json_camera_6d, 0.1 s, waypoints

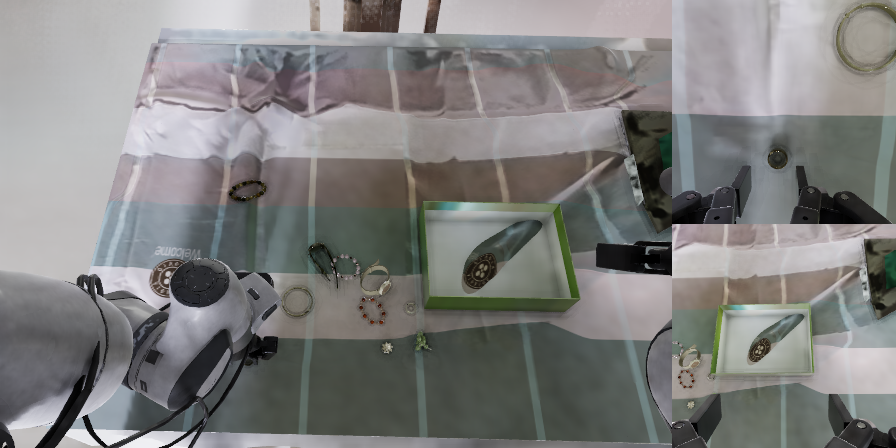R 365 39 627, 0 2 100, 100 3 0, 88. L -165 237 920, -1 48 88, 100 2 -1, 40. Camera 964, 0 -48 -88
{"right": {"position": [0.365, 0.039, 0.627], "rotation": [0.032, -0.999, 0.017, 0.999, 0.032, -0.002], "gripper": 0.088}, "left": {"position": [-0.165, 0.237, 0.920], "rotation": [0.023, -0.876, 0.482, 1.000, 0.022, -0.006], "gripper": 0.040}}

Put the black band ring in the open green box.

{"right": {"position": [0.365, 0.039, 0.627], "rotation": [0.032, -0.999, 0.017, 0.999, 0.032, -0.002], "gripper": 0.088}, "left": {"position": [-0.164, 0.237, 0.926], "rotation": [0.019, -0.879, 0.476, 1.000, 0.016, -0.009], "gripper": 0.040}}
